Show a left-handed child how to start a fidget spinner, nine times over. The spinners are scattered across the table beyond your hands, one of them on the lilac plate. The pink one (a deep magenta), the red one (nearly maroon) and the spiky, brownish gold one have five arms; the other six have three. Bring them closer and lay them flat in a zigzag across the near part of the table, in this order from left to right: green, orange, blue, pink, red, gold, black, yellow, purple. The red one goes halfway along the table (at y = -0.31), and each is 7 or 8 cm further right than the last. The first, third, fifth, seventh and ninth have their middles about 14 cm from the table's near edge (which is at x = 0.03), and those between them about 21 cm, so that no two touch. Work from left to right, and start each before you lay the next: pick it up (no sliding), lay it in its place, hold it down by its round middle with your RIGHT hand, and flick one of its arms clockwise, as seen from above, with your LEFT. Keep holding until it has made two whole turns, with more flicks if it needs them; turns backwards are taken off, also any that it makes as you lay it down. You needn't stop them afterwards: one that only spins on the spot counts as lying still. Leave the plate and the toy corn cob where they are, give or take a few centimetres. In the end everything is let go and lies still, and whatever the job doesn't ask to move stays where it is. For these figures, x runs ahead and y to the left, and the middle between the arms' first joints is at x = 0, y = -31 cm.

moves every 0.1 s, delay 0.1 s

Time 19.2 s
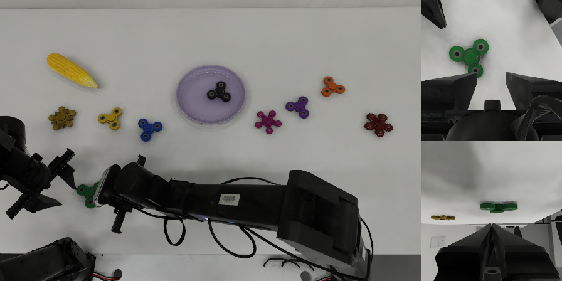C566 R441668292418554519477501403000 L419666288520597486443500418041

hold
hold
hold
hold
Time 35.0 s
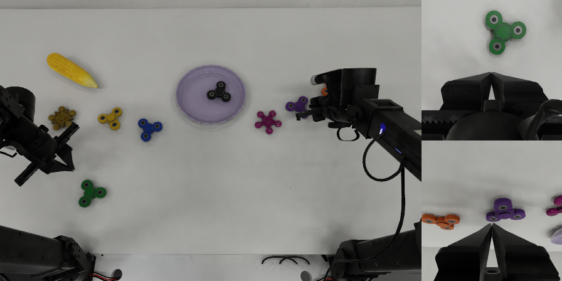C566 R575669351483579559404499474000 L418667305521597486444500417000

R511489512504501500500
R503488509505499501500
R499487508505499500500
R499487508506499500500
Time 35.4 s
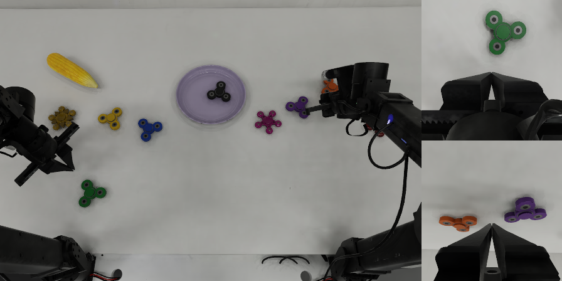C566 R579670353485580558403499476000 L418667305521597486444500417000

R499487508506499500500
R499487508506499500500
R499490506504499500500
R499493504
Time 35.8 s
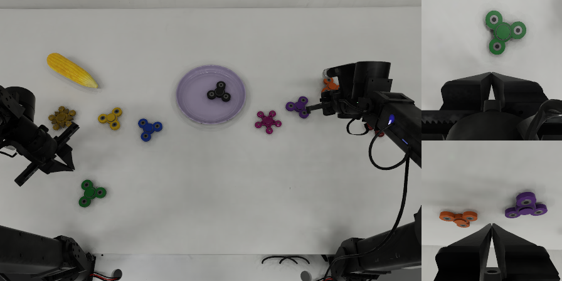C566 R579668354485578561403500476000 L418667305521597486444500417000

R499496502
R500498501
hold
hold
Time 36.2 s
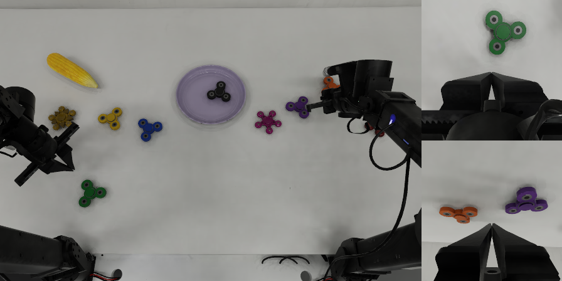C566 R579667355484577562403500475000 L418667305521597486444500417000

hold
R505501510499500500540
R510502519498500500540
R515506525496501499538
R517508526494500499519
R517510527493500499507
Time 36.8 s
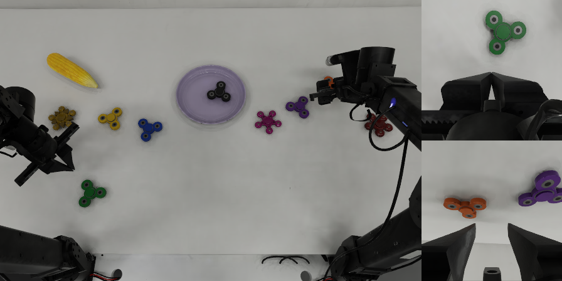C566 R583667364485578561403500476045 L418667305521597486444500417000

R517512526493500499500
R514518521494500499500
R512522517495500500500
R507521508496500500500
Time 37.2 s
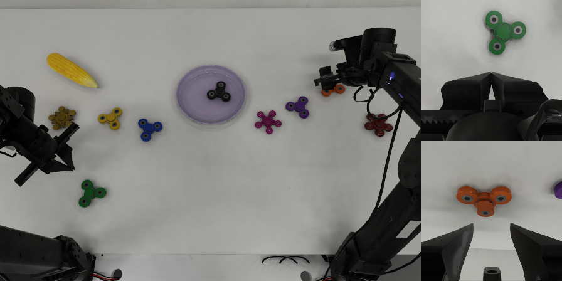C566 R589671375486582556403500476048 L418667305521597486444500417000

R503518501
R501511499
R501507499
R500505498
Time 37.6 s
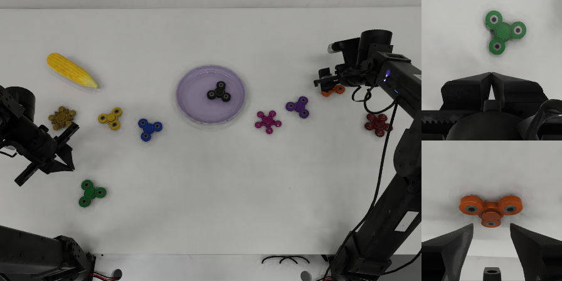C566 R590675376486583555403500475048 L418667305521597486444500417000

R500505498
R501505498
R501503498
R500502499
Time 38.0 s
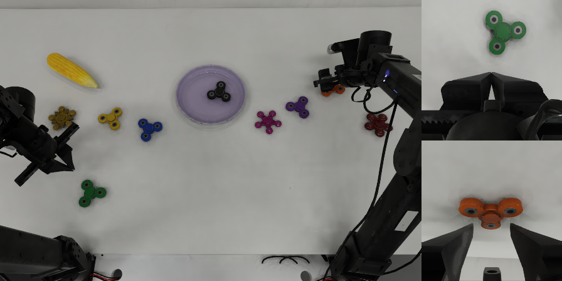C566 R590676376486583554403500475048 L418667305521597486444500417000

hold
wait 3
R500500499500500500462
R500500499500500500462
R500500500500500500475
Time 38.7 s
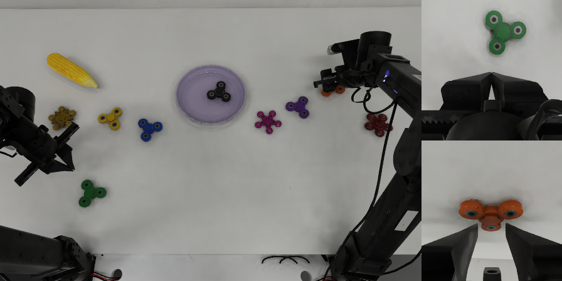C566 R590677376486583554403500475026 L418667305521597486444500417000

R500499500500500500485
R500499500500500500485
R500500500500500500485
R500488500
R500476500
R483466493501497500490
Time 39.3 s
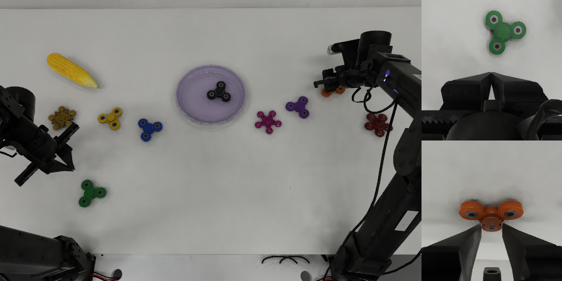C566 R590675375486584553403499475026 L418667305521597486444500417000

R466461487501494500490
R445475478500491500490
R437491473499490500490
R436500472499489500490
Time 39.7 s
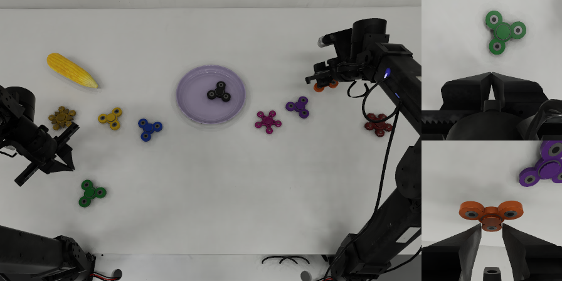C566 R575664369481583552406499466026 L418667305521597486444500417000

R436499474501490500490
R436496476502490500490
R436496476502490500490
R436497476502490500490
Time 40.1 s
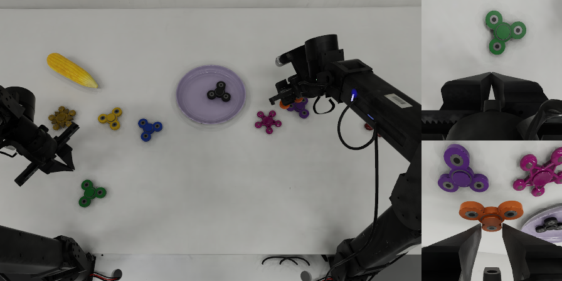C566 R549664357472584547413499451026 L418667305521597486444500417000

R437498476502491500490
R436497476502491500490
R436497476502491500490
R436497477501491500490
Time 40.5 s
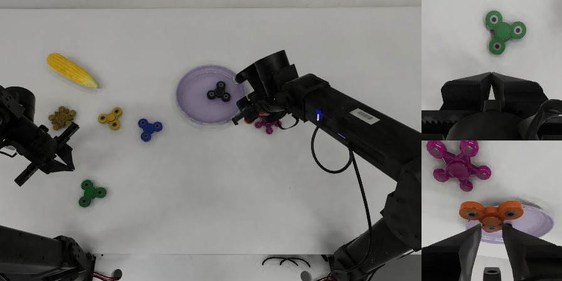C566 R524664346465584542422499437026 L418667305521597486444500417000

R435497477501491500490
R435497476501490500490
R436498475501490500490
R436498475501491500490
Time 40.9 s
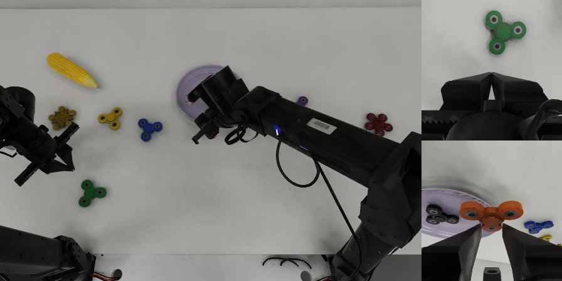C566 R498664336459584536433499426026 L418667305521597486444500417000

R436498475501491500490
R436498475501490500490
R436498475501490500490
R436499475501490500490
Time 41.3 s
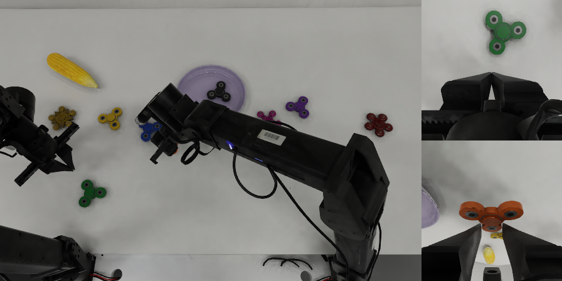C566 R472664325453583529446499416026 L418667305521597486444500417000

R437499474500490500490
R442510477500491499490
R448520479500492499490
R470528488500496498490
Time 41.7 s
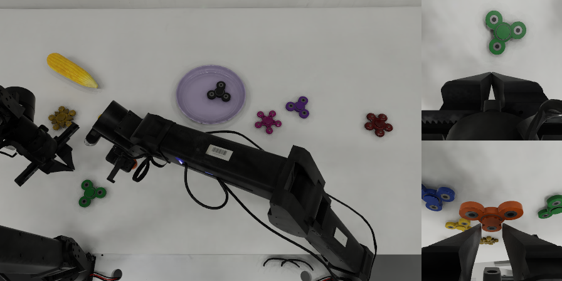C566 R445667314449583522460499408027 L418667305521597486444500417000

R489529496
R497520503
R497514506
R498507504
